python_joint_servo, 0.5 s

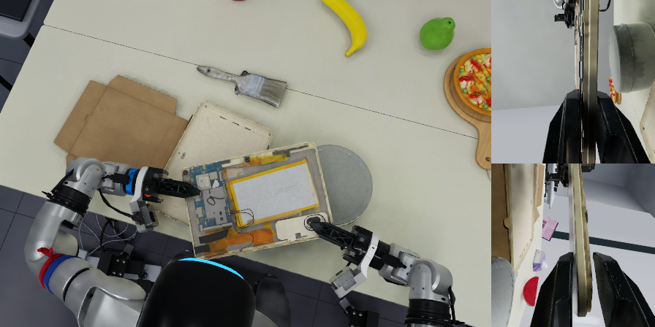R joints -16 -71 13 4 -72 -66 -55, 212 -124 152, 18 98 0, -18 3 98, 16. L joints -26 64 -19 11 81 -70 59, 220 95 136, 7 -99 8, 16 -7 -98, 9. Camera 78 -35 924, 26 7 -96, 25 -97 0
right.servo_j([-0.274, -1.231, 0.226, 0.063, -1.253, -1.157, -0.951])
right.gripper.move(0.016)
left.servo_j([-0.457, 1.117, -0.334, 0.199, 1.406, -1.225, 1.032])
left.gripper.move(0.009)

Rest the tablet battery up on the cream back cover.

right.servo_j([-0.278, -1.228, 0.231, 0.067, -1.264, -1.159, -0.949])
right.gripper.move(0.036)
left.servo_j([-0.457, 1.115, -0.334, 0.199, 1.419, -1.223, 1.039])
left.gripper.move(0.000)
